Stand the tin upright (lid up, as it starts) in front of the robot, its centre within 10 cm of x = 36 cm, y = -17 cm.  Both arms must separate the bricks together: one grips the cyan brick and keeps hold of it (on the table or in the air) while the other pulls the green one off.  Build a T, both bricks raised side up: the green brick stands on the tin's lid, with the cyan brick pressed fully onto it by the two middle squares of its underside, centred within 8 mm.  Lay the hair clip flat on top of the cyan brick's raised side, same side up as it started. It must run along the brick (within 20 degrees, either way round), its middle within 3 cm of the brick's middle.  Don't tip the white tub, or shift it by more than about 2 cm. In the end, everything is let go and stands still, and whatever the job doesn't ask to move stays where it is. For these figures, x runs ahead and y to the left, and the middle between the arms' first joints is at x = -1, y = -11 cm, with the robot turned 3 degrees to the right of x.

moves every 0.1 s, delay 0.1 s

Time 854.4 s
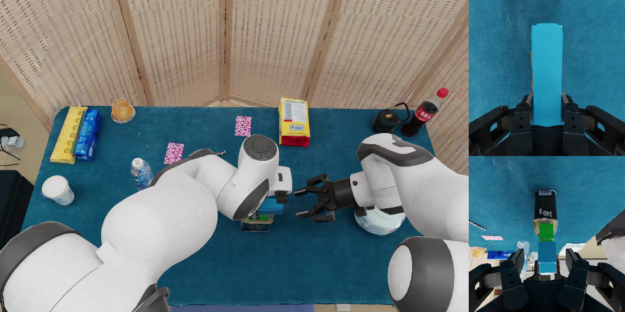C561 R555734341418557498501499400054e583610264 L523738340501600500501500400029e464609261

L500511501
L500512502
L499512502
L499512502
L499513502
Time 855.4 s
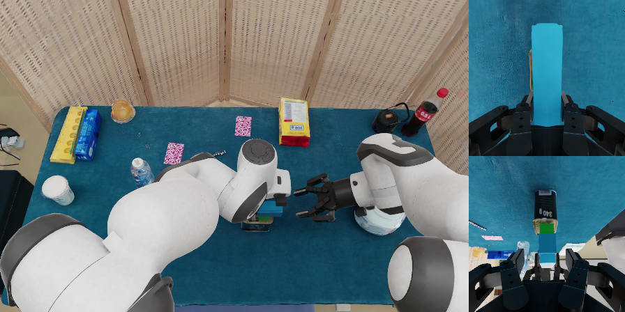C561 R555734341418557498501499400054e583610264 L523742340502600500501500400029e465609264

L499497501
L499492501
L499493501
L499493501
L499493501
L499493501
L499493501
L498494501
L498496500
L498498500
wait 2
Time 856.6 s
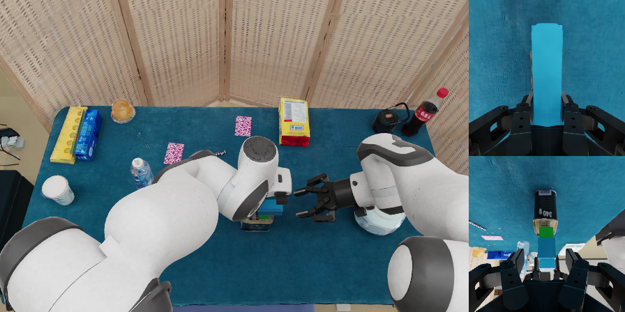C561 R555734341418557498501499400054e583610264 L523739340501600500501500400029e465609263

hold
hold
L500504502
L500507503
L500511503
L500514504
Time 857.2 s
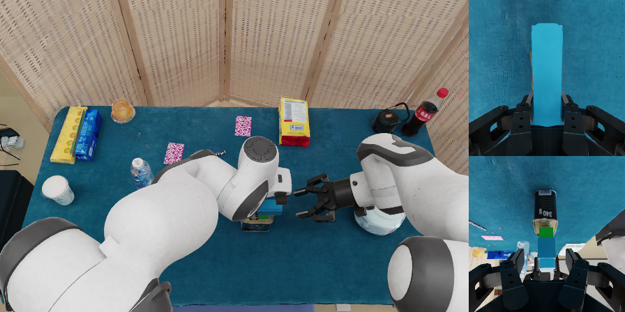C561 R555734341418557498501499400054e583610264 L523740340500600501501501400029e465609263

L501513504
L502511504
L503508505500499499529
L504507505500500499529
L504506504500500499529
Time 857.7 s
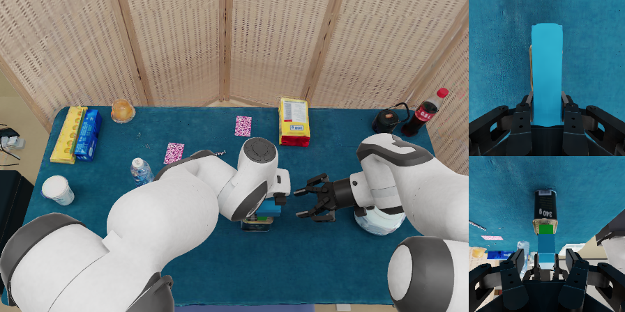C561 R555734341418557498501499400054e583610264 L522742340500600500501500400033e465609264

L503505503500500499521
L502503502500500499512
hold
hold
L500498499
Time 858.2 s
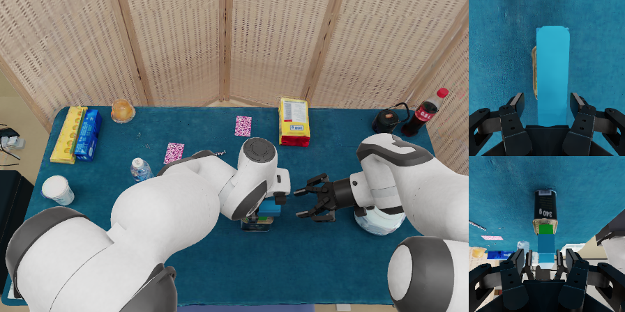C561 R555734341418557498501499400054e583610264 L523743341501600500502500400058e465610266

L500498499
L500498498
L500499498
L500499498
L500499498
L494485498
L488471498
L483458498
L479450496
L476448500
L474450503499500500500
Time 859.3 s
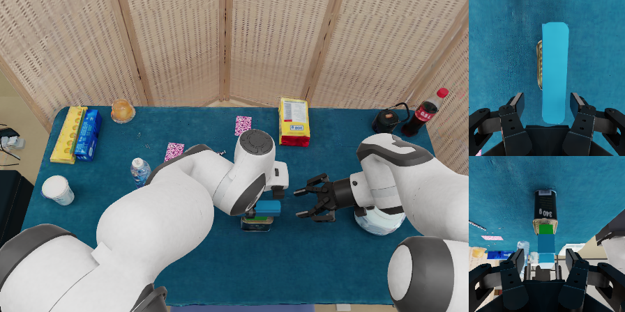C561 R555734341418557498501499400054e583610264 L520736342500600501502501400058e463608260

L474467516499498500500
L477484527498496499500
L480499535498494499500
L481510540497494499500
L483516544496494500500
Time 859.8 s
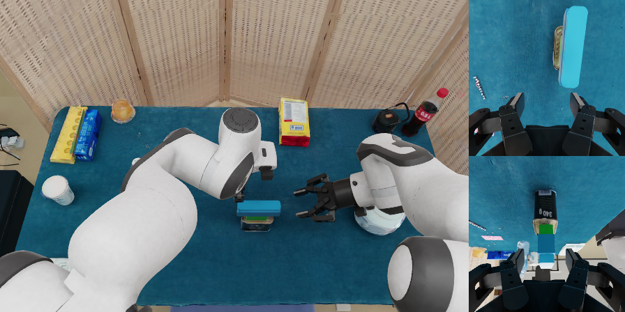C561 R555734341418557498501499400054e583610264 L511723350500600503508503400058e461607254

L486518547497494500500
L488521549497494500500
L489522550498493500500
L489523550499492500500
L489526549499492500500
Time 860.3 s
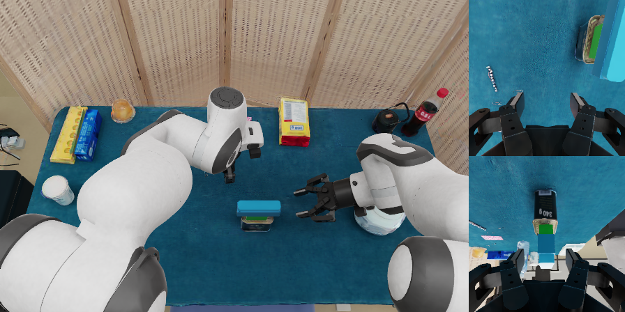C561 R555734341418557498501499400054e583610264 L504728366500600501515501401058e461610269

L489528548499492500500
L490530547499493500500
L490533546499494500480
L490536545499495500480
L491538543499495501484
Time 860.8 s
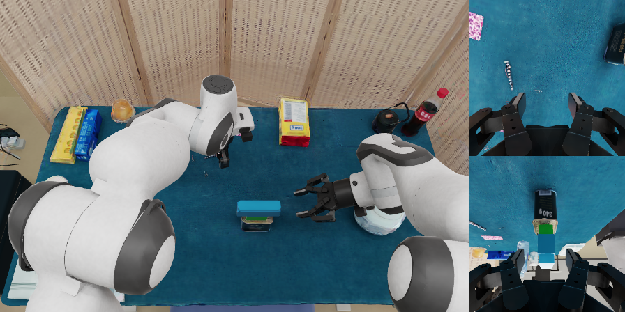C561 R555734341418557498501499400054e583610264 L500737381501600500523500403049e461615284

L491540541500495501488
L492542540500496501495
L492541537500496500500
L494532529
L495528525
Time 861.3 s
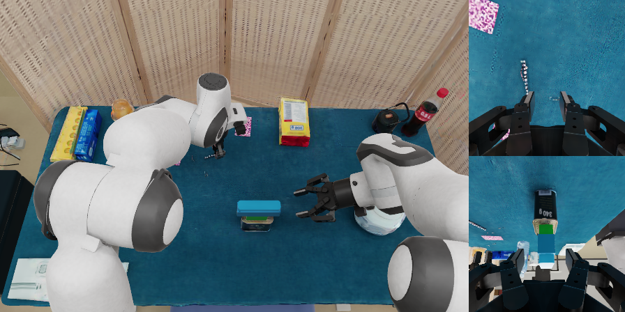C561 R555734341418557498501499400054e583610264 L496749393501600500528500404032e462624297

L496524522
L496521520500498501500
L496519518
L496518517
L496516515
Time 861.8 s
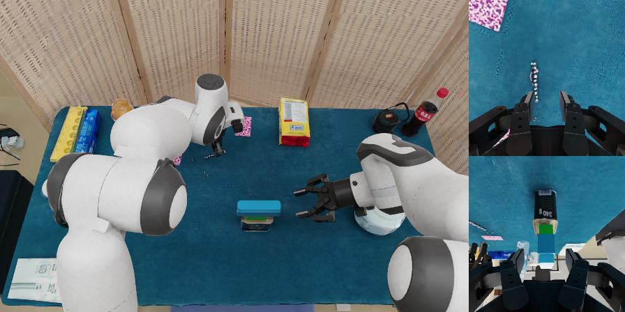C561 R555734341418557498501499400054e583610264 L495757398501600499529499404032e462629304

L497515513
L497514512
L497513512501498501500
L496512511
L497510510
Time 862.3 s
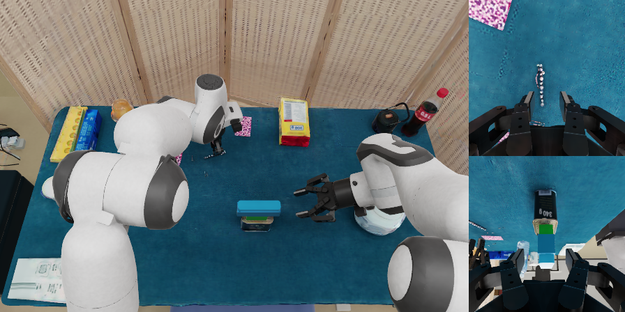C561 R555734341418557498501499400054e583610264 L494760401501600499530499405032e462632307

L497508508
L498506506
L498505505
L498505505
L499505504
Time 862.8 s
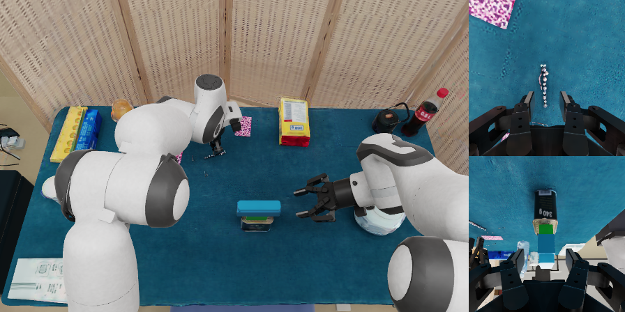C561 R555734341418557498501499400054e583610264 L494761402501600500531499405032e462634308

L500504503
L501503502
hold
hold
hold
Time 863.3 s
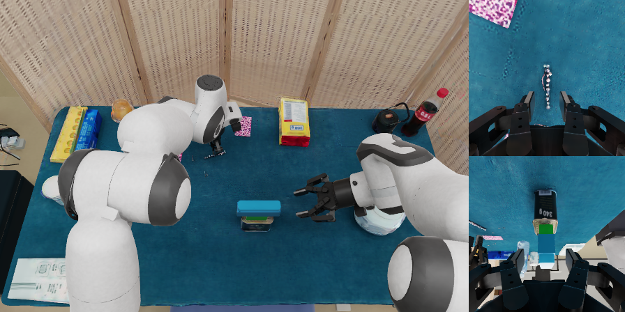C561 R555734341418557498501499400054e583610264 L494763403500600500532500405032e463635309

L499498499
L499499499
L499499499
L499499498
L500499498
L500499498
L500499498
L500509499
L501519500
L501525500
L502529501
L502527502
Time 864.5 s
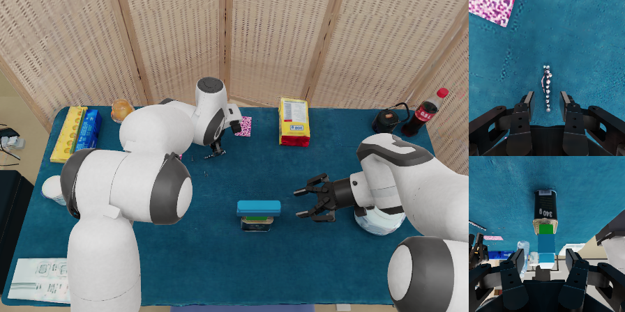C561 R555734341418557498501499400054e583610264 L494766403500600500531500405032e463636310

L502522503
L501516504
L501512505
L501508505
L501505505
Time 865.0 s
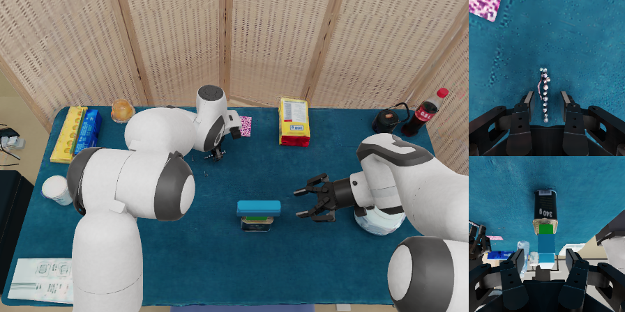C561 R555734341418557498501499400054e583610264 L494773402500600499531499405032e464640313

L501504505
L501503505
L501503504500499500467
L501503502500499500467
L501502501500499500471
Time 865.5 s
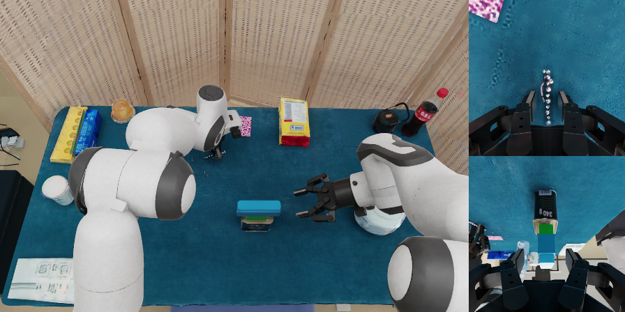C561 R555734341418557498501499400054e583610264 L494773403500600500532500405024e464640313

L500501500500500500481
L501501499500500500489
L501501499500500500489
L500501499500500500489
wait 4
L500489498
L500477498
L502458495
L504441491
L506427484
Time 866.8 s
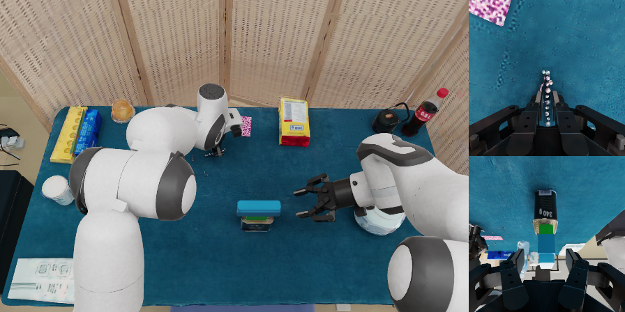C561 R555734341418557498501499400054e583610264 L494771405500600501532501405011e464639312

L508419476
L506437475
L503459475
L500480478497499499490
L500493481497499499490
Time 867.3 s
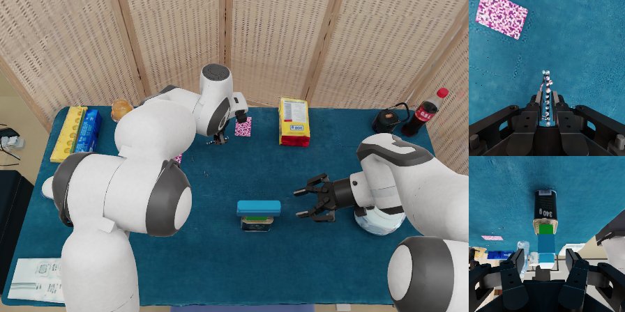C561 R555734341418557498501499400054e583610264 L496750404499600503532503405011e464629304

L500496484497499499490
L501494487497500498490
L501492490
L500491493
L499492496
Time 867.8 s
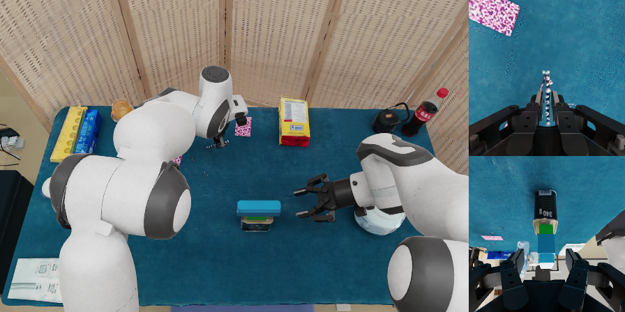C561 R555734341418557498501499400054e583610264 L497750400500600500533501406011e464628302

L498495498
L498499499
L499502500
L500504501
L501503502
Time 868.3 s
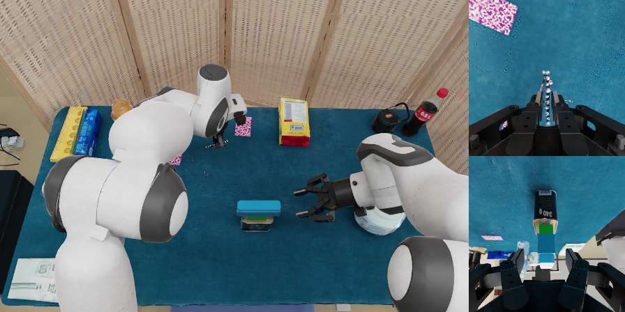C561 R554734341418557498501499400054e583610264 L496748399500600500532500405011e463626300

L502502502
L502502503
L501502503
L501502503
L501502503
L501502503
L503484488500502500490
L506466473500505500490
L509451455500507500490
L508440439500509501490
L502451447501507502490
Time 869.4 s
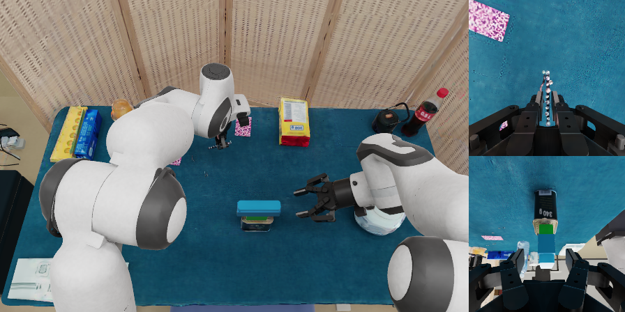C561 R554734341418557498501499400054e583610264 L500742394501600499527499404011e463623296

L498461446501506502490
L497472447500506502490
L499478444499506501490
L499484454499505501490
L500486453500505501490
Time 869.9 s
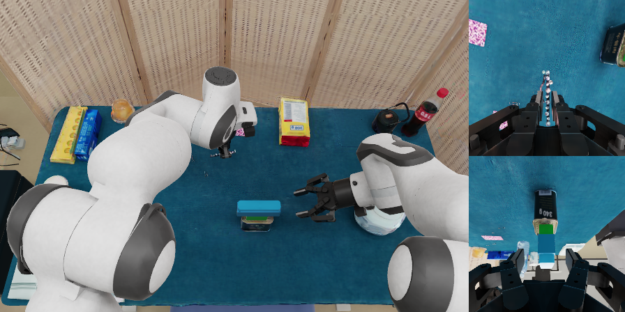C561 R555734341418557498501499400054e583610264 L502730380501600500520500402011e462614281

L500487450500506501490
L502487445501506501490
L501489453501505501490
L501488452501505501490
L502489451502506501490
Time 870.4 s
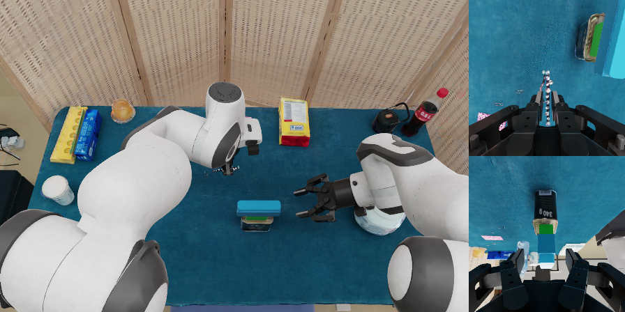C561 R555734341418557498501499400054e583610264 L504727364501600499512499401011e461610268

L503490447501506501490
L501491455502505501490
L508492457502505500490
L515492459502505500490
L520494460501505500490
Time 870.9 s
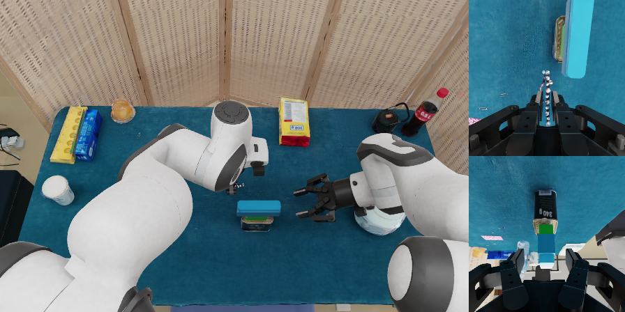C561 R555734341418557498501499400054e583610264 L508725350500600499505499400011e460607256

L529496469501503500490
L535498478
L531499486
L534503493
L539506499501497501490
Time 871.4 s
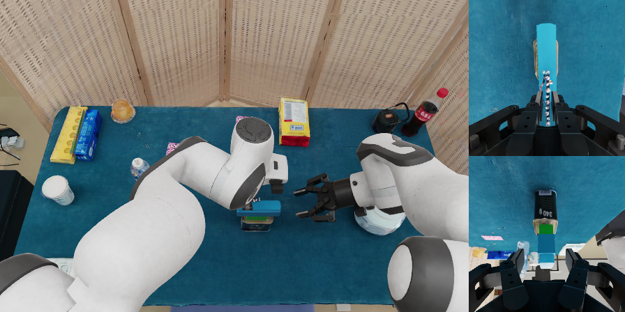C561 R555734341418557498501499400054e583610264 L519724340501600499499499400011e461607252

L533512503501497501490
L524517504
L513521505
L505521506501497501490
L502517505501497501490
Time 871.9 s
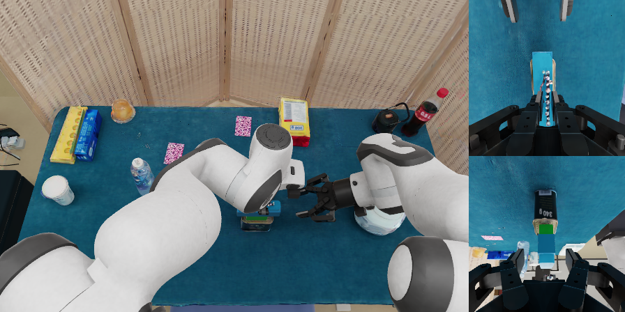C561 R555734341418557498501499400054e583610264 L528728339501600499499499400011e464608257

L501514505502498501490
L500508504502498502490
L499504504502498502490
L499503503502498502490
L499503503502498502490
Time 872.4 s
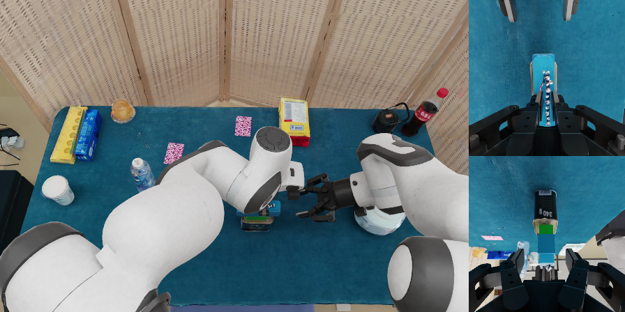C561 R554734341418557498501499400054e583610264 L529732339501600498499498400011e465608260

L499503503502498502523
L499503503502497502523
L500503502502498501522
L500503501501499500513
hold
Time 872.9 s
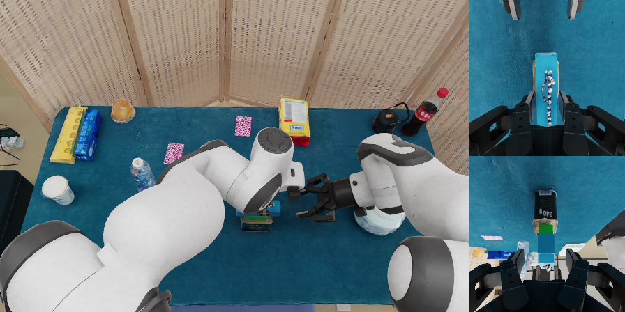C561 R554734341418557498501499400054e583610264 L529732340500600500501500400032e465609261

hold
L499499500
L498498500
L498498500
L498498499
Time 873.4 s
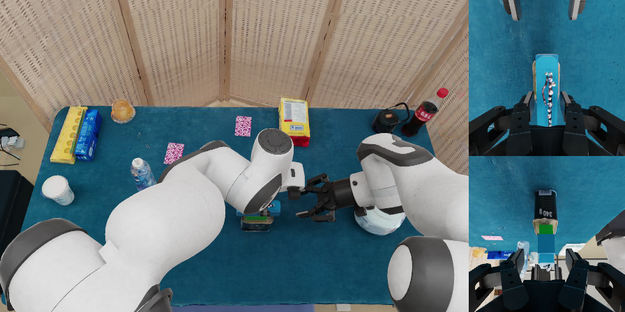C561 R554734341418557498501499400054e583610264 L529733340500600500501500400034e465609261

L499498499
L499498499
L497487499
L496475499
L492462499
L488452497
L485445496
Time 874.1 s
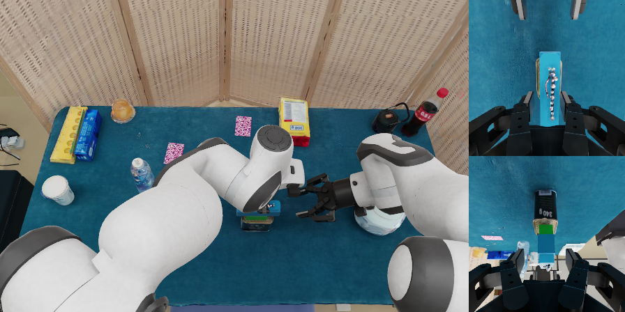C561 R554734341418557498501499400054e583610264 L528728341500600501502501400034e464608258

L482442495
L486457494
L492474493497502499500
L498489493497502499500
L501498493496502499500
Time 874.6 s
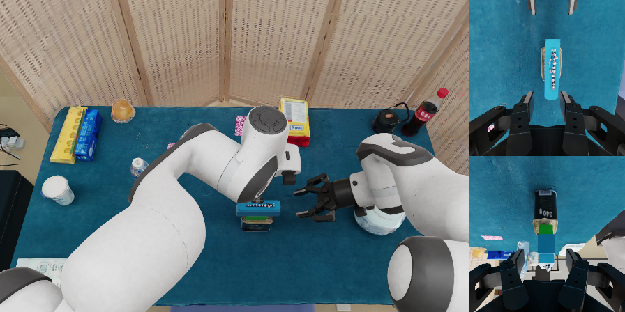C561 R554734341418557498501499400054e583610264 L522712342499600503503504400034e460607247

L502501494496502499500
L502501494496502499500
L502501496497502499500
L502500498
hold
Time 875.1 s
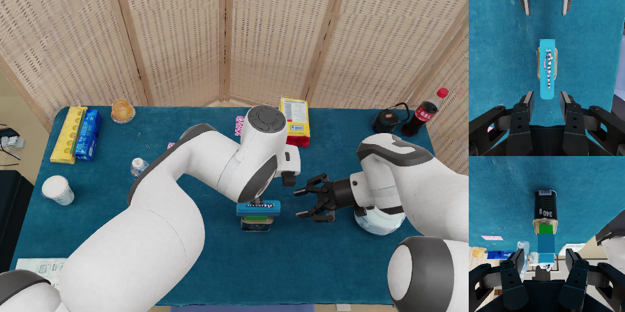C561 R554734341418557498501499400054e583610264 L523712340500600501502501400034e459607246

hold
L501499502
L500499502
L500499502
hold
hold
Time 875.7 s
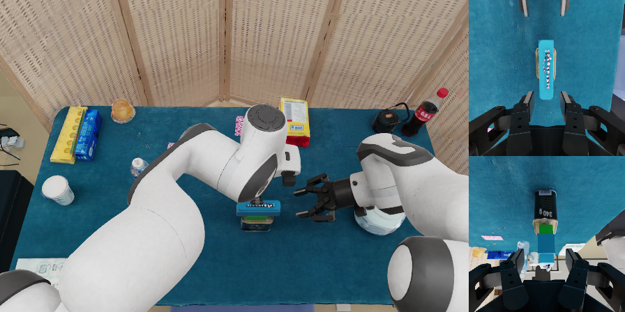C561 R554734341418557498501499400054e583610264 L523712340500600500501500400034e459607246

hold
hold
hold
hold
hold
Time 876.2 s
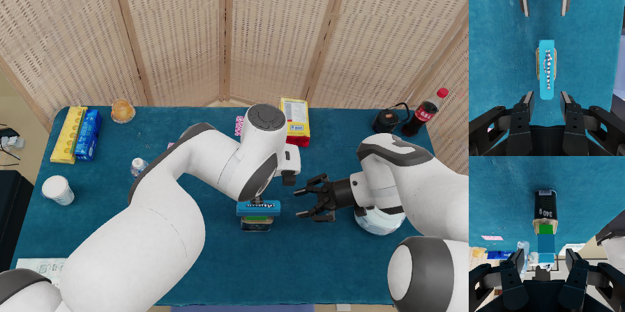C561 R554734341418557498501499400054e583610264 L523712340500600500501500400034e460607247

hold
hold
hold
hold
hold
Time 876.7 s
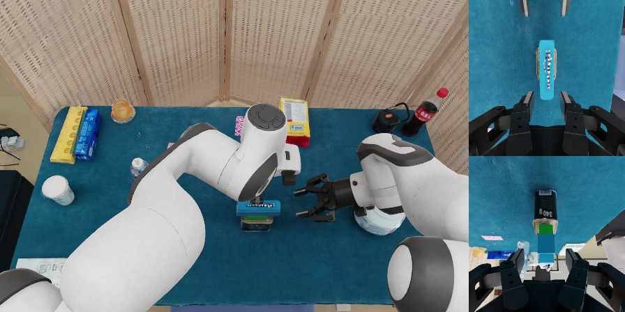C561 R554734341418557498501499400054e583610264 L523712340500600500501500400034e460607247

hold
hold
hold
hold
hold
